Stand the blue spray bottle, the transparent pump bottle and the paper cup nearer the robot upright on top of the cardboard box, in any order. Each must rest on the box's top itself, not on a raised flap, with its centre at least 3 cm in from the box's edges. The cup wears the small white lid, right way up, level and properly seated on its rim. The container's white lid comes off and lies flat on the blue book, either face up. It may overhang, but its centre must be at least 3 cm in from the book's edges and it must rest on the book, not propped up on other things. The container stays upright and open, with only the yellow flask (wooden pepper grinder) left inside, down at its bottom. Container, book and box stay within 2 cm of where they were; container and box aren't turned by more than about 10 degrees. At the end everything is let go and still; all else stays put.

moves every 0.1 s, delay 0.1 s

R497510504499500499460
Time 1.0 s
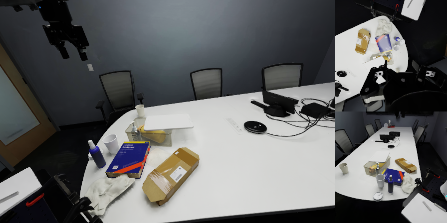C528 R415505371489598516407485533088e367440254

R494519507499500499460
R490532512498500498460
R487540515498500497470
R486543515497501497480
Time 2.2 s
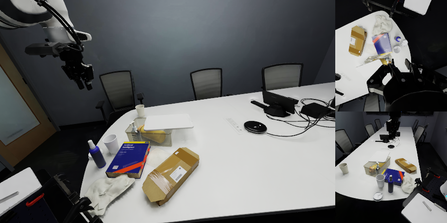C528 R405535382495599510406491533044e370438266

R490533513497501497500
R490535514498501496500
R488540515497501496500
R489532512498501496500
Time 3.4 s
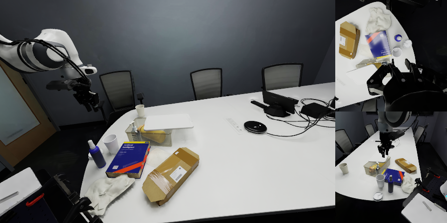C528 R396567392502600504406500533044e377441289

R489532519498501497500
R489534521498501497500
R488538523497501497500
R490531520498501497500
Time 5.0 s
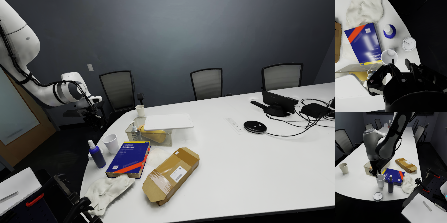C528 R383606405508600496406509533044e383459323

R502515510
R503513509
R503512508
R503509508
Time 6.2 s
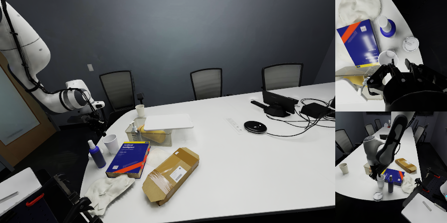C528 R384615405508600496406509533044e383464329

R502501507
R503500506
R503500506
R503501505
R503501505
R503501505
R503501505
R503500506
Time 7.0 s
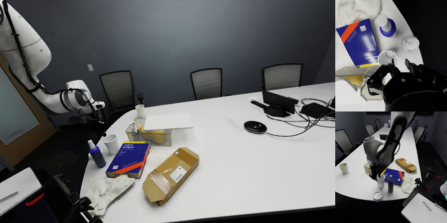C528 R384615406509600496406510533045e383465329

R502500505
R501500504
R501501502
hold
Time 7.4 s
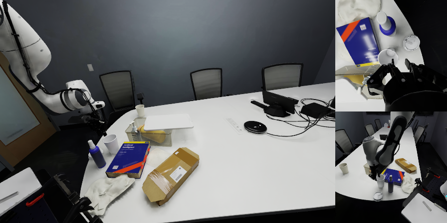C528 R384615407510599497406510533045e382465330

hold
hold
hold
hold
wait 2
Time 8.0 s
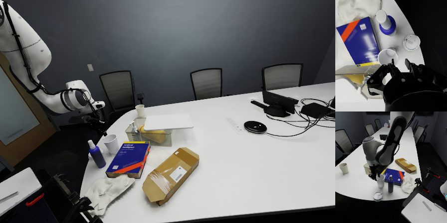C528 R384615407510599497406511534045e382466330

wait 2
R502507500
R504513501
R504514501
R503516501
R501515502
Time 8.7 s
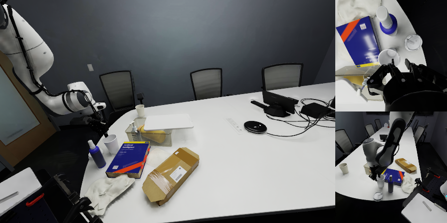C528 R386619407511599495407512534045e382467332

R500512503
R500511503
R500510503
R500508503
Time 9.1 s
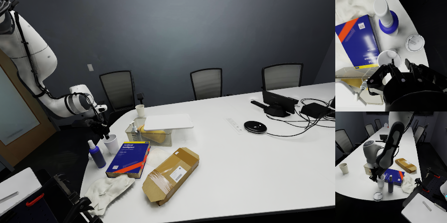C528 R386622407511599495407512533045e383470334

R499509503
R499509503
R499508502
R499505502
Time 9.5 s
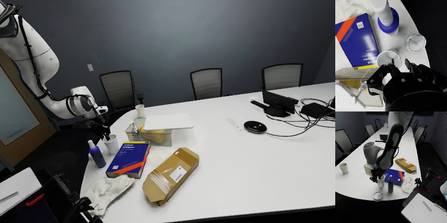C528 R386625407511599495407512533045e383471335

R499503502
R499501503
R499500503
R499500503
R499501502
R499501502
hold
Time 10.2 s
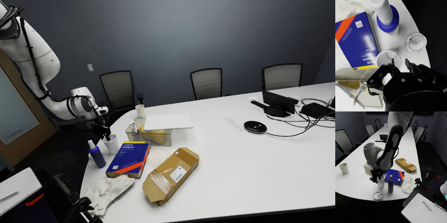C528 R386625407511599495407512533045e383472335

hold
hold
R499500501501500500460
R499500500500500500460
R499500500500500500460
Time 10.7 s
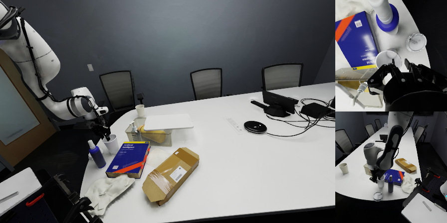C528 R386625407511599496406512533032e383472335

R500500500500500500469
R500500500500500500478
R500500500500500500488
R500500500500500500493
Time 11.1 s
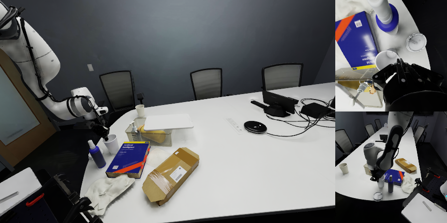C528 R386625407511599496406512533008e382472335

R500500500500500500493
R500500500500500500493
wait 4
R500489499
R501477499
R506456494
R511437489
R523429474499500501493
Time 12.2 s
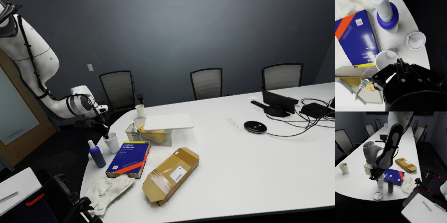C528 R388619410512599498407512534008e383468332

R532429461498500503493
R526448460498499503493
R527464456498499504493
R525477455498498504493
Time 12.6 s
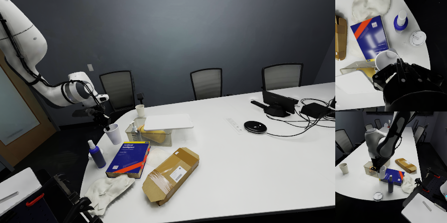C528 R398603405513599499407513536008e385458322

R527483454497498504493
R521486462498498504493
R523488463499498504493
R525491463500498504493
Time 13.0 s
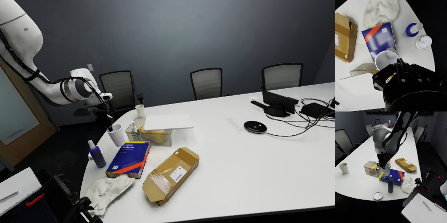C528 R407601396512599496407512535008e388454316

R530493460501498504493
R525493465501498503493
R526493465501498503493
R526493465501498503493
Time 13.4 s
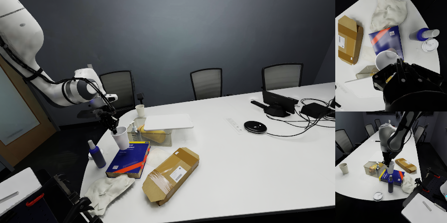C528 R416601389511599496407511535008e391453313

R530493462501498503493
R524493467501498503493
R526493466501498503493
R526493466501498503493
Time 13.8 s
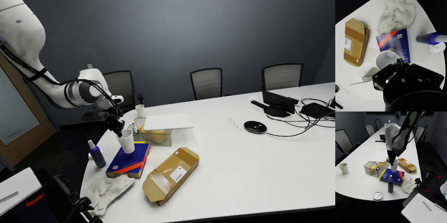C528 R426602381510599496407510535008e393452310

R530494463502498503493
R524493468502498502493
R525494467502499502493
R525493467501499502493
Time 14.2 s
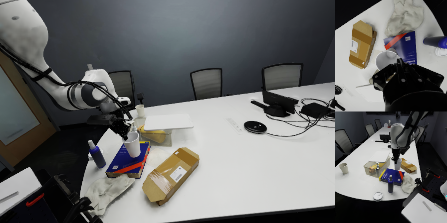C528 R436602374509600497407510535008e397451307

R529494465501498503493
R523493469502498503493
R525493469502498503493
R526494467502498502493
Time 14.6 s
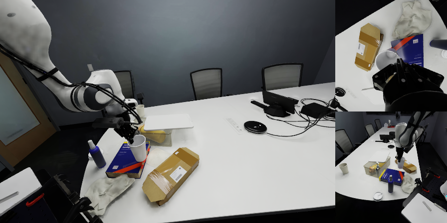C528 R446602366508600497407508535008e400451304

R529494465502498502493
R520494472502498502493
R521494471502498502493
R523495471502498502493
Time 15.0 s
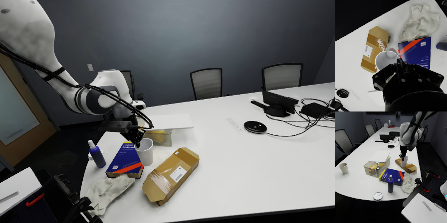C528 R456603358507600497407508535008e403451301

R519495474502498502493
R522496473
R523496474
R523497476
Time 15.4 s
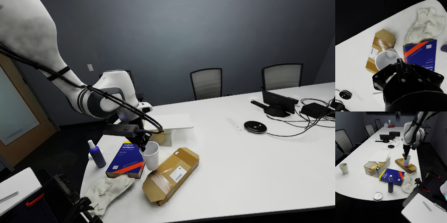C528 R463603352507600498407507535008e405451299

R523498478
R520501482
R517504485502499502493
R513508489502499502493
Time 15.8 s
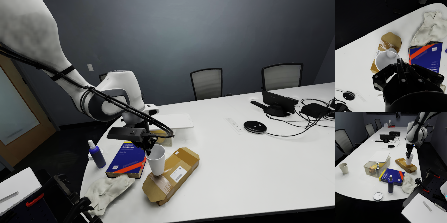C528 R469602346507600498407507535008e407452297

R511511492502498502493
R508512495502498502493
R506512496
R504511498
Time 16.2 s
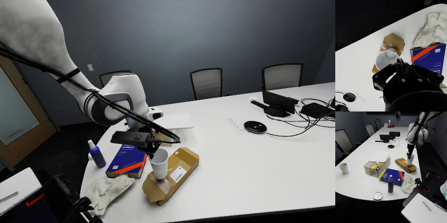C528 R472605344506600498407506535008e410453298

R504510498
R503509499
R503509499
R502509498
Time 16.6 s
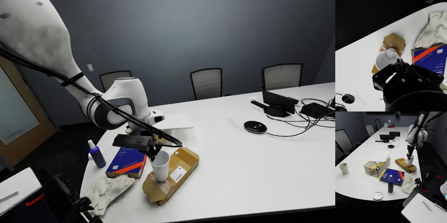C528 R472608344506600498406506535008e412455299

R502509498
R502507498
R502504498
R502501498
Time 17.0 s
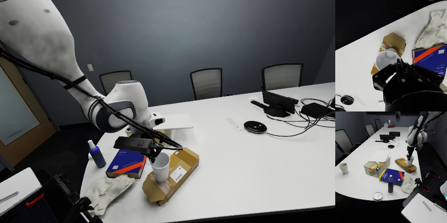C528 R472611344505600498406506535008e413456300

R502501498
R502501498
R502501498
R502501498
R502501498
R502501498
hold
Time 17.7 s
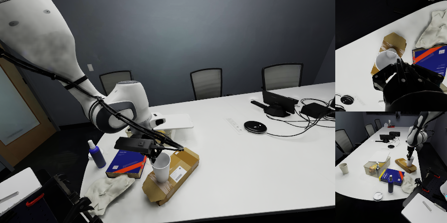C528 R473611343505600499406505534008e414456300

hold
hold
R498500501
R498500501
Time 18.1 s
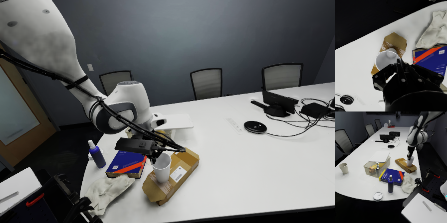C528 R473611343505600500406505534008e414456299

R498500501
R498500501
R498500501
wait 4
R499500500499500500533
R499500500499500500533
R499500500499500500531
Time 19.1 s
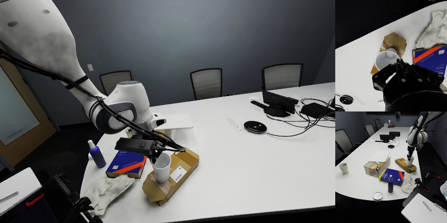C528 R473611343505600500406504533018e414456299

R500499499500501500521
R501498499500501500513
R502498499
R502498499
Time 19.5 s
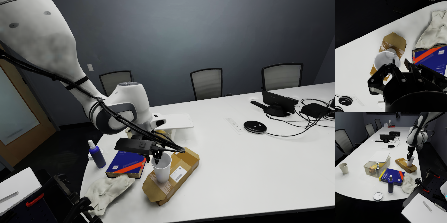C528 R472611343504600500406504534040e414456299

R502498499
R502498499
R502498499
R501498499
R501498499
R501498499
R500487500
R499475500
R492455503
R483438504
R468433510
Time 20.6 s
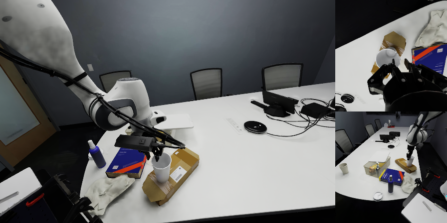C528 R473604345505600500406504534040e410453297

R453435513
R444453514
R440470513
R441483512
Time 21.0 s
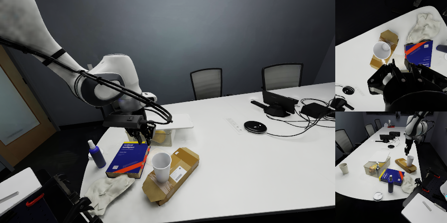C528 R462589353505600501406504533040e399446292

R455491505
R458497506
R459500507498502501500
R455503511
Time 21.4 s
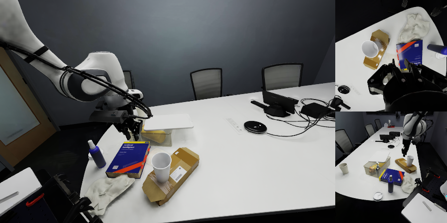C528 R448589358503600500406503533040e393444292

R462502509
R461502510499501500540
R461504511499501499540
R458505513500501499540
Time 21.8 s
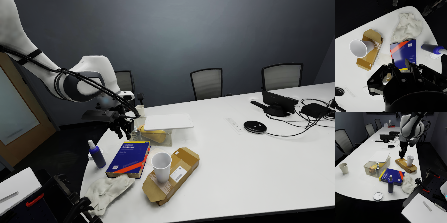C528 R439590363502600500406502533053e392444293

R465505510500501499535
R464506511500501498526
R464508513500501498516
R460510516500501498508
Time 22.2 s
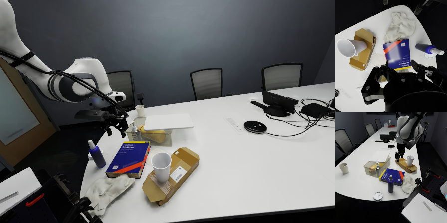C528 R428592368501600500406501533088e390444295

R466509513
R465510514
R465510514
R461511517
